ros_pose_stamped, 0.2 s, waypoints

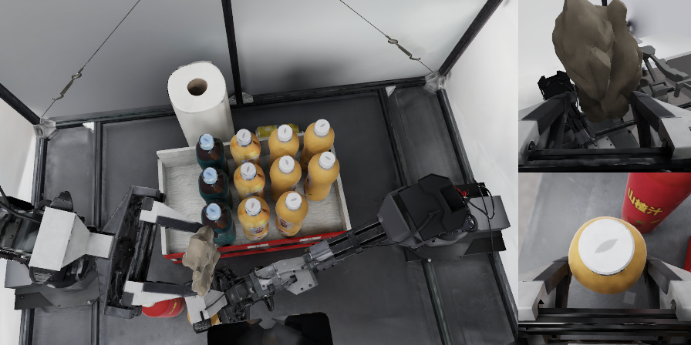R -153 126 145, -15 60 -79, 97 23 -1, 67. L -110 62 583, -26 -96 -3, -96 26 -10, 58. Camera -180 -4 1062, 34 -2 -94, -12 -99 -2
right_pose: {position: {x: -0.1532, y: 0.1255, z: 0.1446}, orientation: {x: -0.588, y: -0.740, z: -0.199, w: 0.258}}
right_gripper: {position: 0.0668}
left_pose: {position: {x: -0.1097, y: 0.0620, z: 0.5834}, orientation: {x: 0.406, y: -0.593, z: 0.450, w: 0.530}}
left_gripper: {position: 0.0575}

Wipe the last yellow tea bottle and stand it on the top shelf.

right_pose: {position: {x: -0.1557, y: 0.0706, z: 0.2143}, orientation: {x: -0.609, y: -0.715, z: -0.220, w: 0.261}}
right_gripper: {position: 0.0257}
left_pose: {position: {x: -0.1097, y: 0.0620, z: 0.5833}, orientation: {x: 0.407, y: -0.593, z: 0.449, w: 0.530}}
left_gripper: {position: 0.0168}
